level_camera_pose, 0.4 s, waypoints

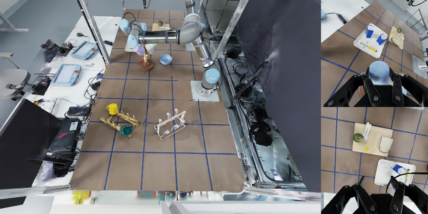R -162 709 1722, 1 100 -1, 15 -1 -99, 83. L -213 776 1177, 13 80 58, 86 -38 33, 62. Camera 1015, 2 87 49, 100 -3 0
R460677681501600499515499401083 L447694544513580558586462533062

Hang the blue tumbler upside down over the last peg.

R460677681501600499515499401084 L447694544513580558586462533021
